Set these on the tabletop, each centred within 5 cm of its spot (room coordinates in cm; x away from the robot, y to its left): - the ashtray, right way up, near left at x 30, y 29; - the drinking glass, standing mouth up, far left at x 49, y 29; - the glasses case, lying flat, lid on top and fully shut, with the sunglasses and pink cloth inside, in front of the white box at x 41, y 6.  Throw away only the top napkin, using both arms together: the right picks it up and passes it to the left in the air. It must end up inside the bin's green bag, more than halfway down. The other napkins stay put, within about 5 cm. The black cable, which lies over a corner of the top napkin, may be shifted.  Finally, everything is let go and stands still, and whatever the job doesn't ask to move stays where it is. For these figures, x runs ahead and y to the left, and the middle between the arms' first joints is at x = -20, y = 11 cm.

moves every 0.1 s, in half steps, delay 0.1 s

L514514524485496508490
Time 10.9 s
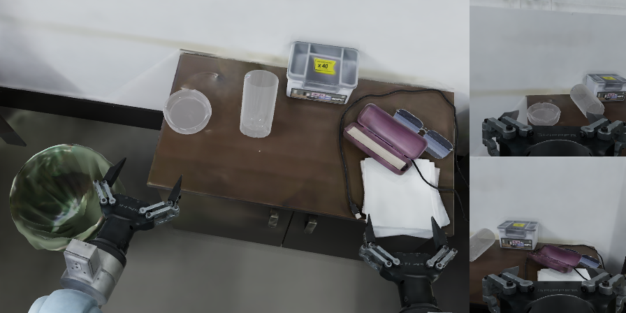C567 R569708314506529596600498495104e554681152 L466703336532526591594498467104e419684181

L529526545472492513490
L543508560472494513482e506572622
L543510560472494513487e353526717
L541512562473494517481
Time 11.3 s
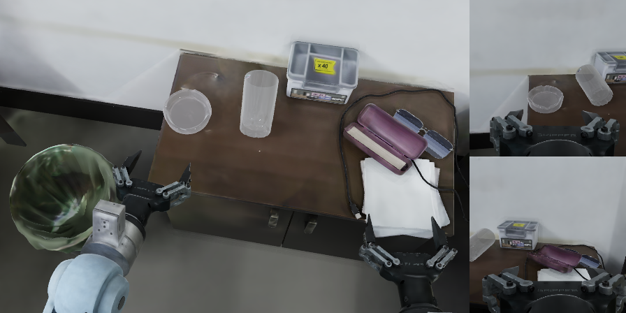C567 R569708314506529596600498495104e554681152 L471709344524547585596499473089e418692199

L538538557463496525487e330438827
L533550562456494531482e403424826
L521550571455492535487e468418805
L501532555470494530492e486426715
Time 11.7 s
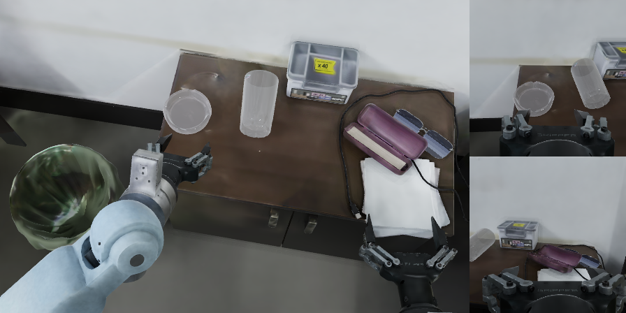C567 R569708314506529596600498495104e554681152 L481714352519564574597499476067e397688242

L499516558477494526487e519444660
L510512553480494519489
L522512542482496510492
L511506528491498506500e516468560
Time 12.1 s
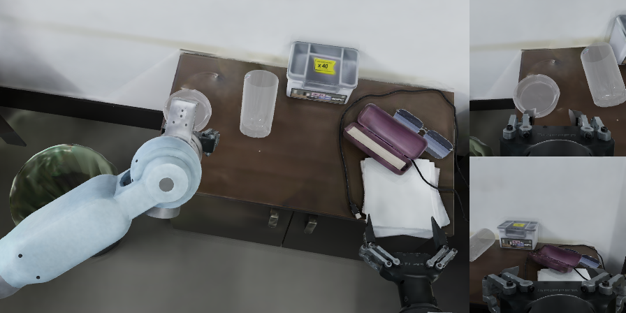C567 R569708314506529596600498495104e554681152 L483720361506579561597509479053e400678274

L505506521493496506489e511468549
L506508519491496506489
L509506522491498506493
L508506517493498506500e514470542
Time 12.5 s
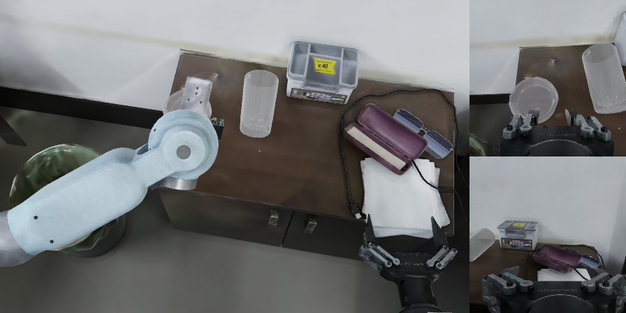C567 R569708314506529596600498495104e554681152 L485721366501584555597511480042e404673284

L506506515493498504500e506460544
L502502516495498505500
L504504516495498505500
L511508510493500504500e512468534
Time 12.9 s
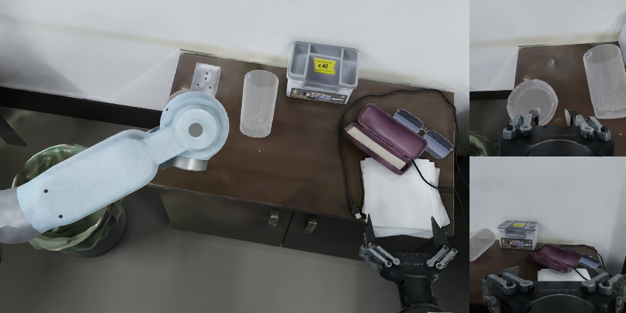C567 R569708314506529596600498495104e554681152 L486723368498586551597513481041e407668291

L504504509e500456535
L494496512
L497500503
hold
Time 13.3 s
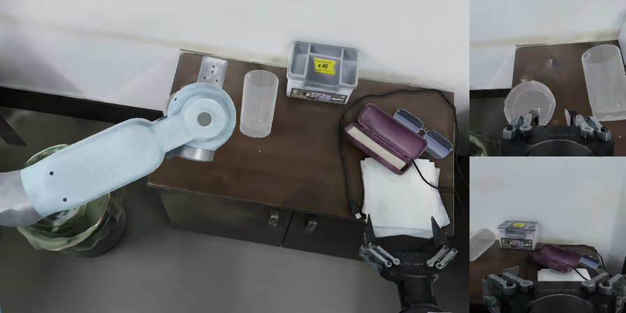C567 R569708314506529596600498495104e554681152 L487723370497587549597514480041e408663295

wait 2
L500516508
L499532515
L497536513e499480515
L497534507e498470519
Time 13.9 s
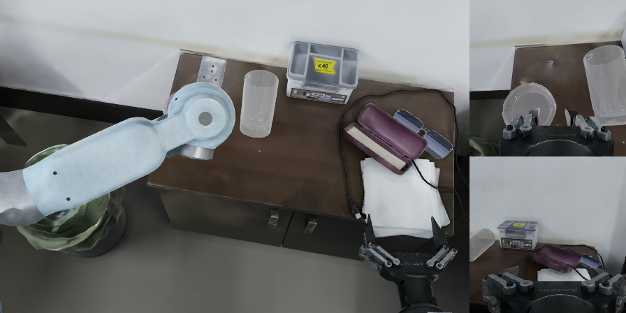C567 R569708314506529596600498495104e554681152 L487727371498587549597513481041e408663295

L493518514
L494508510
L497510505e498472517
L501512506e499464521
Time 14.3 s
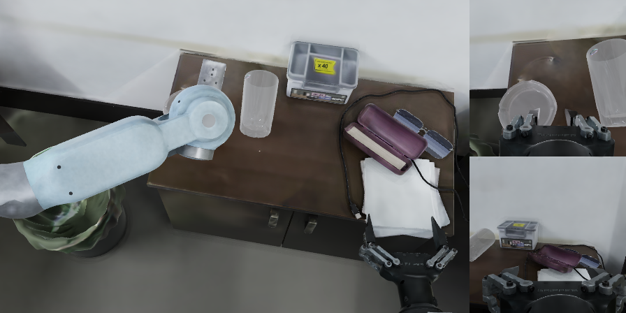C567 R569708314506529596600498495104e554681152 L487731373497588548597514481041e407660297

L494510512
L496512509
L498514509e504476516
L501510504e502468518
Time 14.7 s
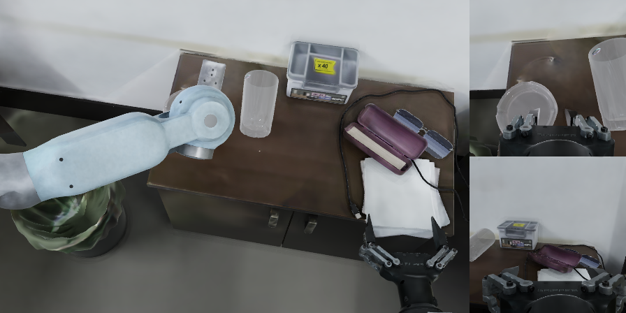C567 R569708314506529596600498495104e554681152 L487734374497588548597514481041e407655300

L497500505500500502460
L499498502500500502460
L498500500500500500472
L500500500500500500492
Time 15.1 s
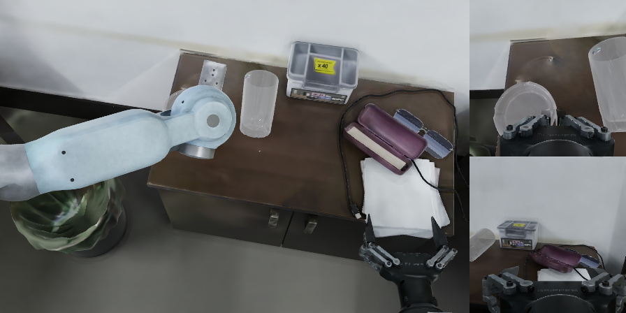C567 R569708314506529596600498495104e554681152 L487734375497588548597514481009e408652302

L500500500500500500492
L500500500500500500492
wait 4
L502476475
L505450452
L514458437
L516478437e486480501
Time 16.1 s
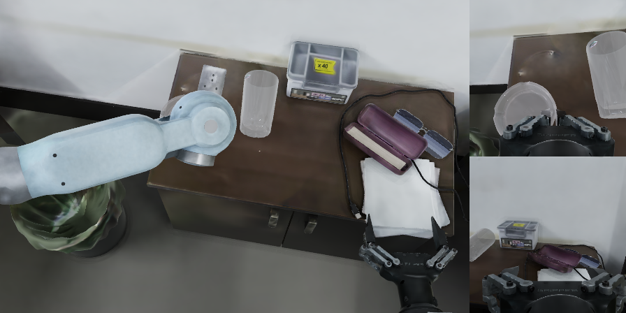C567 R569708314506529596600498495104e554681152 L487730368496588548597514481009e406651301

L510498436e491478504
L502498465
L503502477
L503510477
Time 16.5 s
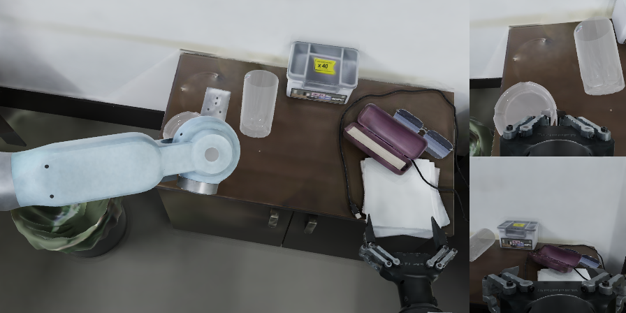C567 R569708314506529596600498495104e554681152 L488729358497588548597514481009e404648302

L503516470e501492506
L502516475e502486508
L503506485
L504502489
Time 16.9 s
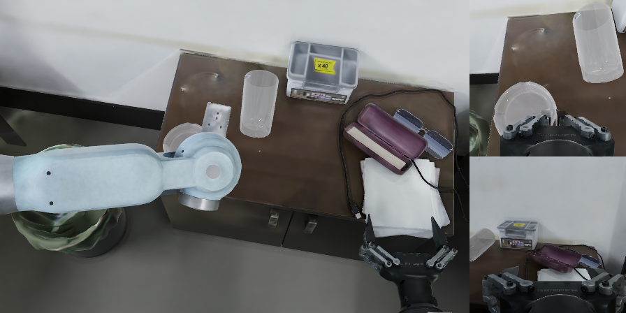C567 R569708314506529596600498495104e554681152 L488732354496588548597514481009e404647302

L505504487
L503508487e504486509
L500510490e507482511
L504506499
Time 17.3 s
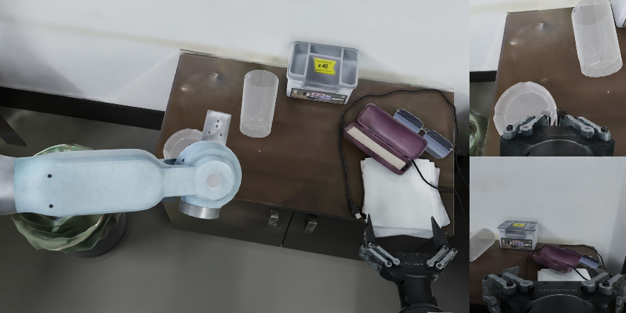C567 R569708314506529596600498495104e554681152 L488734351496588548597514481009e404646302

L504502501502500500527
L504500501502500500527
L502500500500500500521
L501502498500500500506
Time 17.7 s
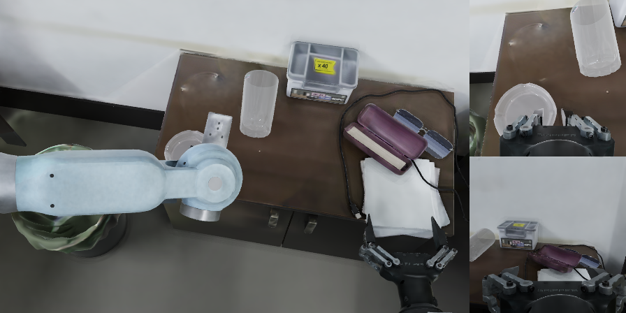C567 R569708314506529596600498495104e554681152 L489734351497587549597514481032e404645303

L500502500
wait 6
L504456493
L509412488498500499500
L530416514487502489500
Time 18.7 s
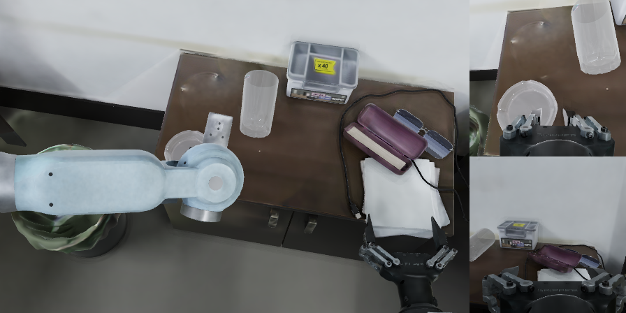C567 R569708314506529596600498495104e554681152 L489730349496588547597515482035e404644304

L537448537477500481500
L534468560473494480500e508456517
L537472570473494480500e520456522
L521478557487496489500
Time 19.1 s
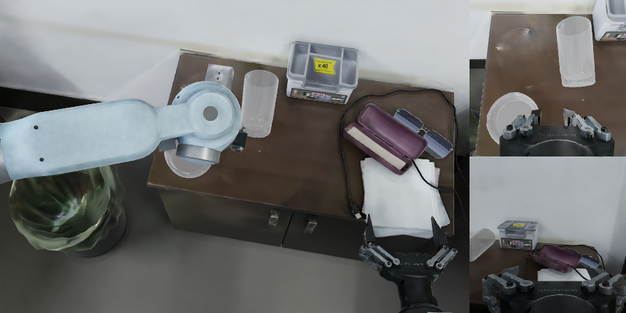C567 R569708314506529596600498495104e554681152 L497721354508595529598498480035e405637306

L517482554487496489528
L532486548480500486528
L528478565484496485518
L523484554487496489531
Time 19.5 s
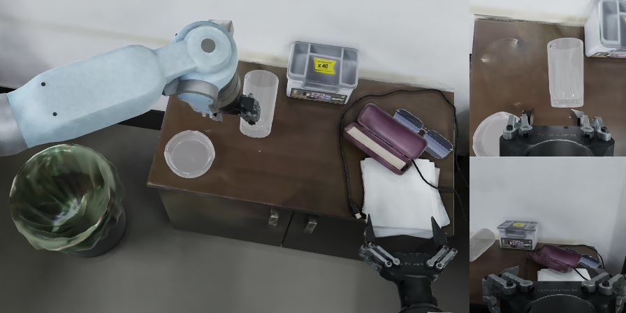C567 R569708314506529596600498495104e554681152 L503718364517597517597486482060e410634310

L514488542488496493527e530486514
L514488534490498494518e526486513
L509490531495498495505
L509492522495498495500
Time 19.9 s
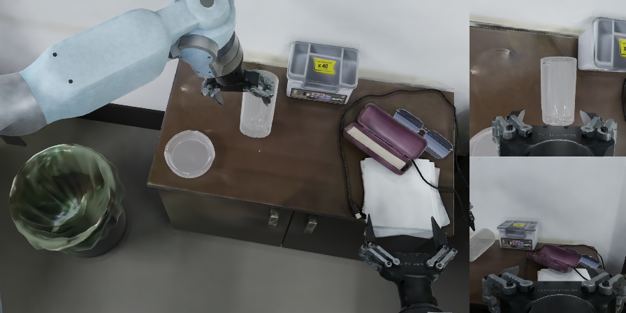C567 R569708314506529596600498495104e554681152 L506717371522597509597480485088e416631312

L508492519495500495500
L499490523
L491490525500498502500e531418511
L504494516495498497500
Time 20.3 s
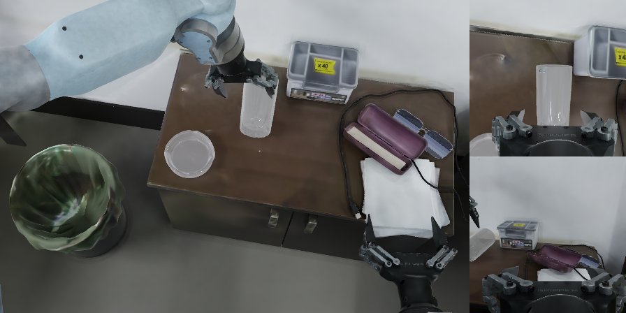C567 R569708314506529596600498495104e554681152 L509716373526597505596475486088e421620315

L495492524
L499494513
L502496501
L502494501
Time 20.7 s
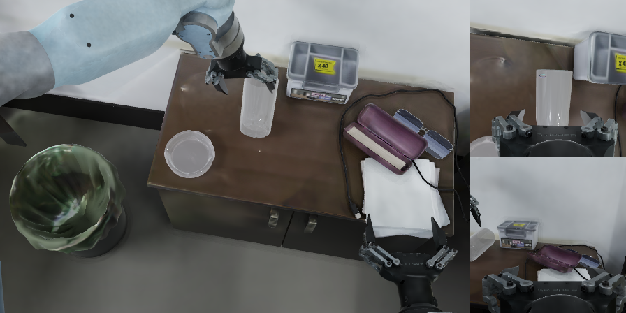C567 R569708314506529596600498495104e554681152 L509716376526596505596475487088e424615316

L502494501
L500496502
L500496500
hold
hold
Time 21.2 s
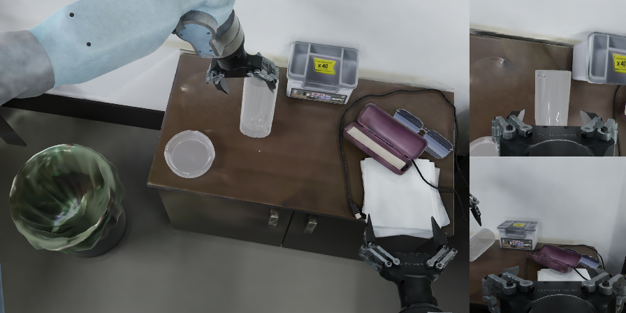C567 R569708314506529596600498495104e554681152 L509715376526596505596475487088e424615316

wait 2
L506528501500500500500
L513550501
L514558497
L506536499
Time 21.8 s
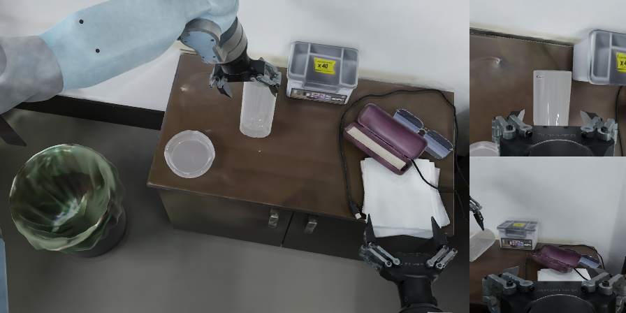C567 R569708314506529596600498495104e554681152 L511721376526596505596475486088e426617316

L505526503
L507528504
L506530501e510534500
L504526501e508532500
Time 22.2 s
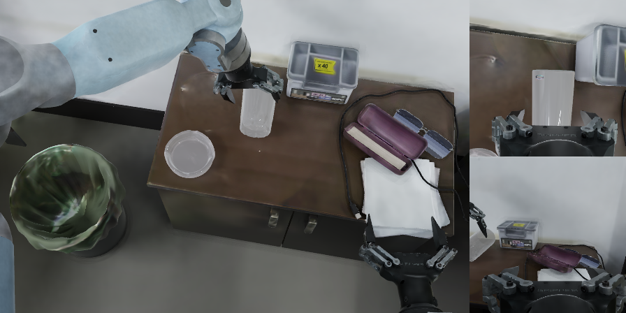C567 R569708314506529596600498495104e554681152 L512726376526596505596475487088e428621317

L506520501
L504518501
L506516501
L506518501
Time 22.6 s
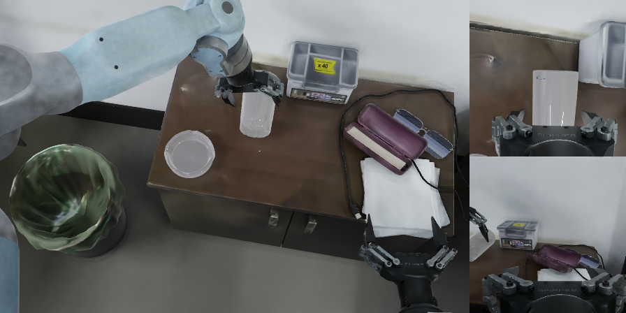C567 R569708314506529596600498495104e554681152 L512730377526596505596475487088e429625317

L506516499
L504512499498500500462
L500506500498500500462
L500504500500500500473
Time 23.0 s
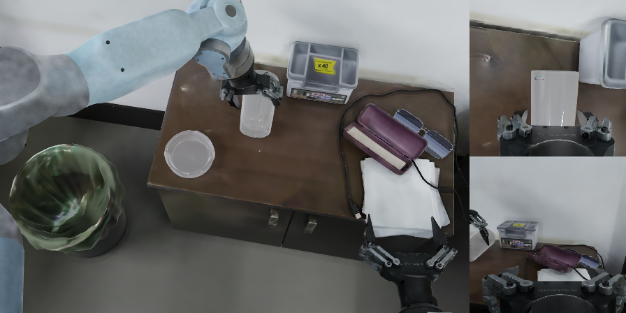C567 R569708314506529596600498495104e554681152 L513732377526596505596475487074e431626317

L500504500500500500482
L500504500500500500482
L500504500500500500482
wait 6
L498502499
hold
L494478491507502496490
L489452486517504494490
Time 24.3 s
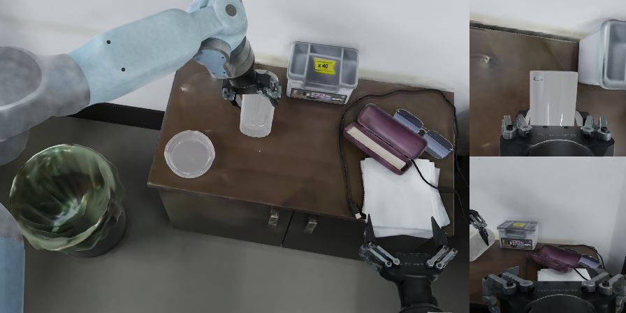C567 R569708314506529596600498495104e554681152 L513732377526596506596474487069e429626316

L489444490526508490490
L500446498533512484490
L494464499531512485490e419500470
L491472504531512485490
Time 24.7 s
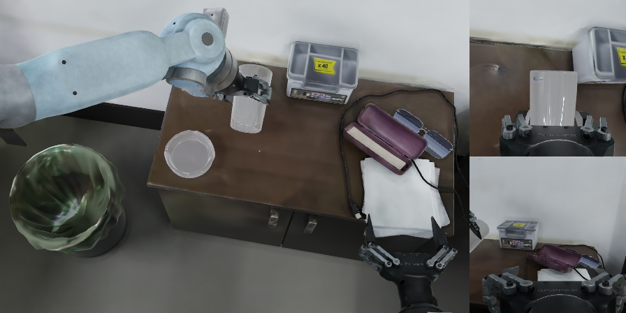C567 R569708314506529596600498495104e554681152 L509724377533591523593472476069e414623312

L490476511533510482490
L484482512533510484490
L479486517532510486490
L480484519531510485490
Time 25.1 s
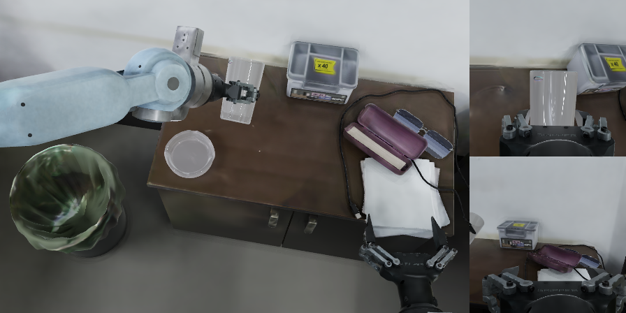C567 R569708314506529596600498495104e554681152 L505721381545579542588471462069e400625306

L477482524531508485490
L473486525532508486490
L475486524534510486490
L473484525534508486490
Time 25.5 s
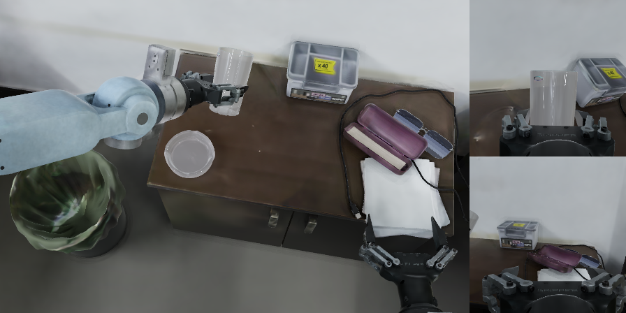C567 R569708314506529596600498495104e554681152 L500719386556562556581473448069e392628300

L469486528532506486490e475532473
L470486532532508486490e482536475
L467484534533508484490
L465482537534506486490
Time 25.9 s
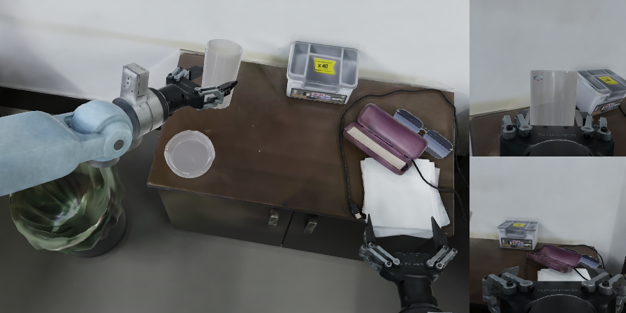C567 R569708314506529596600498495104e554681152 L495717390566541563574479436069e388634295

L465486537534506486490
L469486536534506486490
L477496532534506486490
L483504531536506486490
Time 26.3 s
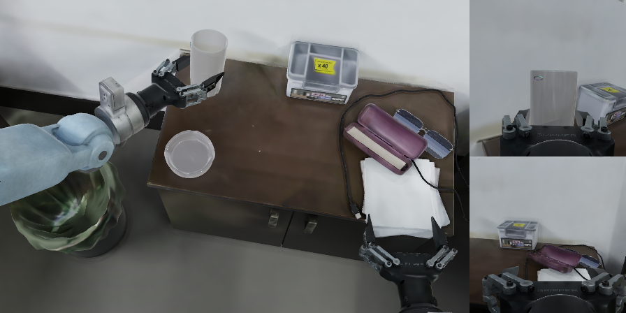C567 R569708314506529596600498495104e554681152 L490715395573518566568489428069e390643294

L489514523530506489490e539584489
L490516521523504493490e535580482
L485506524519500492490
L490500521517500492490
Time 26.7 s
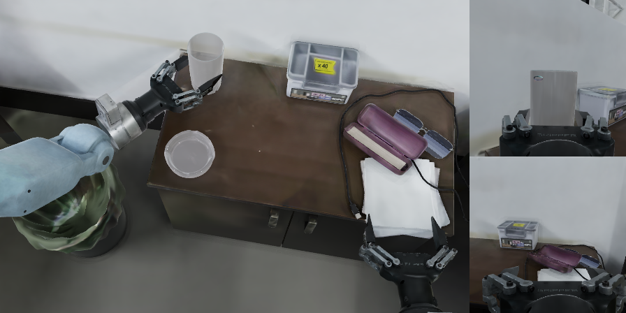C567 R569708314506529596600498495104e554681152 L489719397578500563563498422069e398657293

L493500516509498496490
L491502514
L494500512e507526484
L498500509e506528480
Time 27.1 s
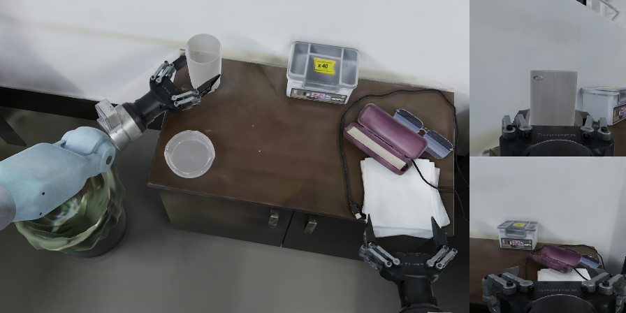C567 R569708314506529596600498495104e554681152 L488721398578495563563501422069e402664291

L496498507
L495498505
L497498505
L497498503
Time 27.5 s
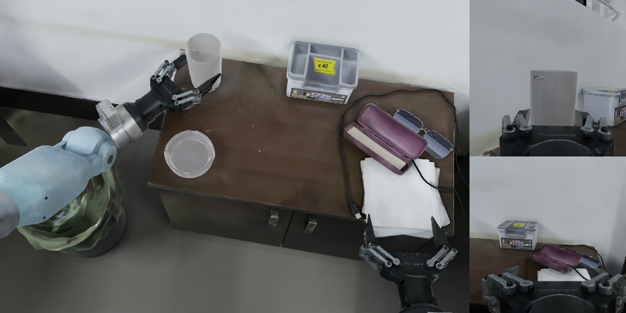C567 R569708314506529596600498495104e555682153 L488721399577494563563501423069e403667289

L497498503
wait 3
R514508517490492494495 L499498502500500500520
R529518536480482486495 L499498502500500500520
R540512548479480482491e618522567 L500498502502500500516
R539514546477480483493e622512572 L500498500502500500505e501518485
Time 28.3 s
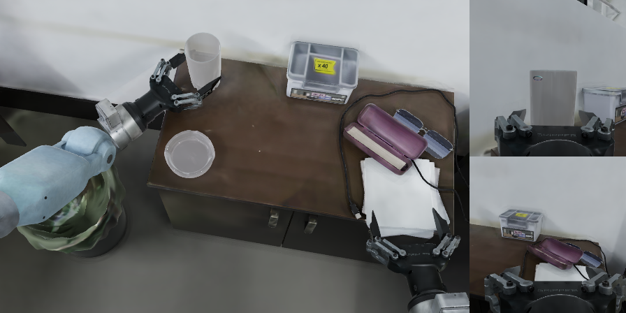C567 R572711319500538592600493504099e565684158 L488721399577495563563501423086e402667289

R532514540480482486490 L479486482e470510466
R531508536485486489493 L457476467
R526512531485486489500 L447472459
R529514538482482486493e598478570 L465466448499506506500
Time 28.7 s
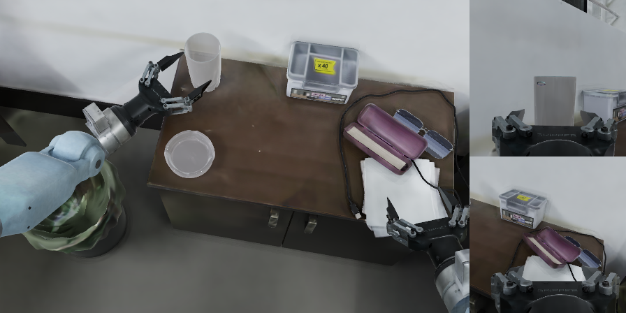C567 R579714326493551586597484518089e585685172 L482719395577494564564501423088e395666283

R534518541478480485494e610466585 L478462441496514511500e431468450
R527510529485488489500 L491472463497510507500e460490460
R523512529486488491494 L503470469498514511500
R525524535479482488494 L518474453495524522500
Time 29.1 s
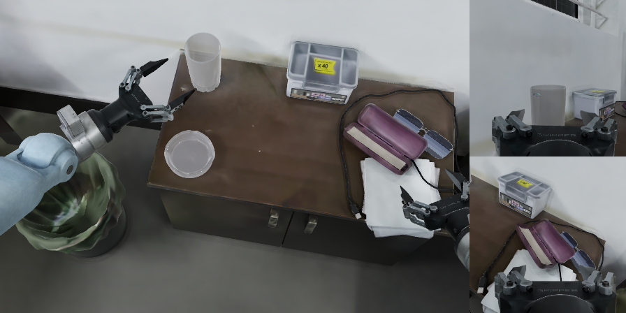C567 R583717333487562577593480532083e604678186 L477714386581501558558502419088e384659276

R552518545477480479490 L510456455496524526500
R545522543475480481493e592386612 L516452453495526524500
R547520544477480481491 L519456448495528524500e473458488
R546520547477480483493 L516458453495526524500e477462489
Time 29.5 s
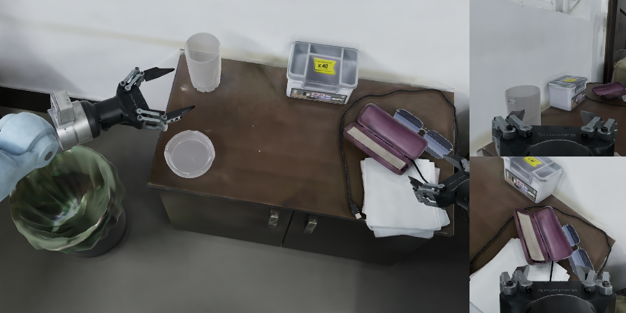C567 R589721341484576563584477549073e625656206 L479709375588520543543506410088e376649274

R548518548477482483490 L514454456495526524500
R553516549477482481493e506454603 L514454456498526525500
R546516549477480483491 L512456456498526525500
R544516549477482483493 L512458454495526524500
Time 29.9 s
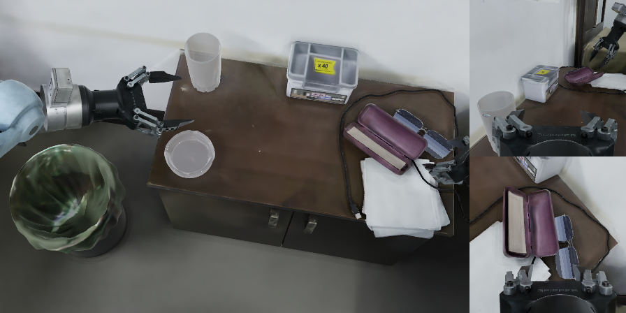C567 R597726349485588546572478566062e629646226 L481702365589538524524506403088e372641274

R532508532488492491500 L507470478499514515500
R516498515 L504474483501514512500
R510504498 L504480472498516517500
R501502498 L508470480500514516500
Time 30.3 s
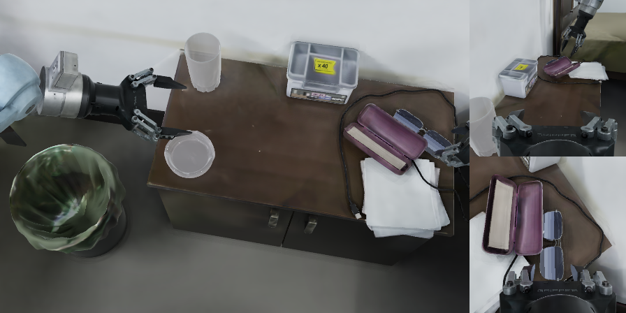C567 R602727355488591539567479571057e626644237 L482698357586550511511504401088e372637275

Re503486505 L506480488502510510500
Re503484505 L503484493502508508500
R504498501 L501488487500508508500
L504482491502508508500
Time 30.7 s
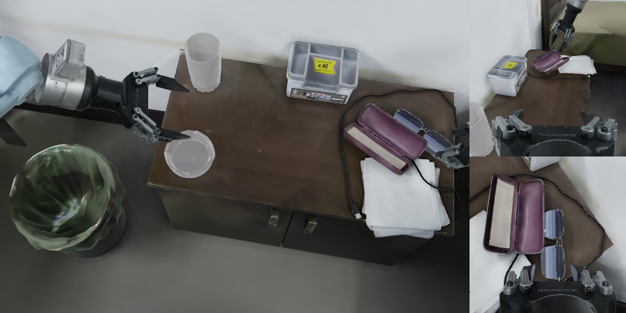C567 R601727354488592538567479572057e627642238 L483695354583556504504503400088e372635276

L503488493500508508500
L504488493500508508500
L503488495502506508500
L501488494501506506500
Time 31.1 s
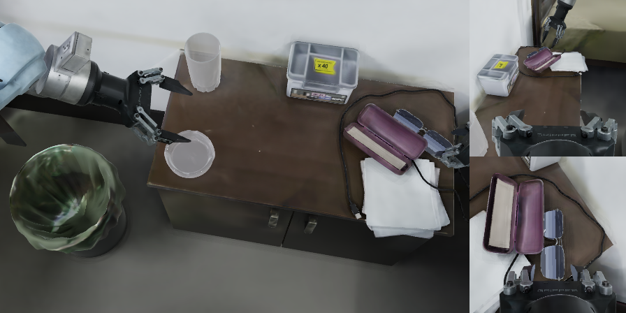C567 R602727354488592538567479572057e627642238 L483693351580560499498501400088e373634278

Re504484507 L501490496501506504500
Re504484507 L500494502
L499496506
L497498507
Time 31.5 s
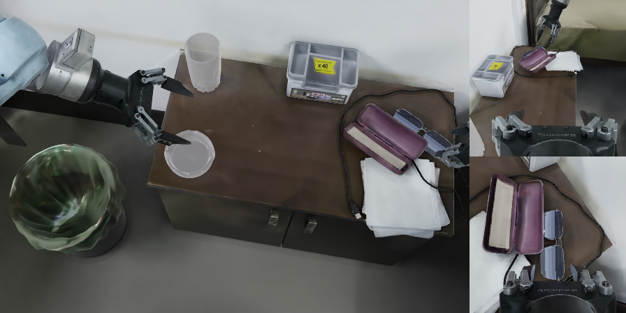C567 R602727354488591538567479571057e627640238 L484692349579561496495500400088e373633279

L497498507
L497498507
L499498506
hold
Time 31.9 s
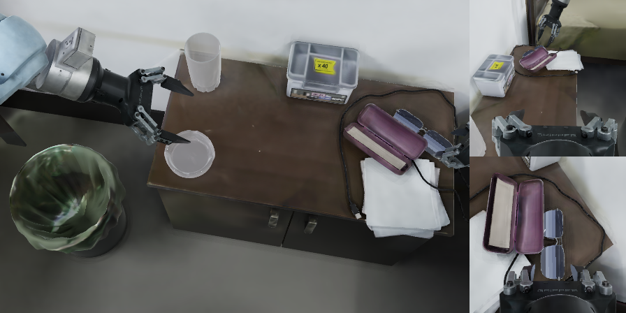C567 R602727354488592538567479572057e627640238 L484692350579562497495501400088e373633279

hold
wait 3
R497512507
R496522511
R492524510
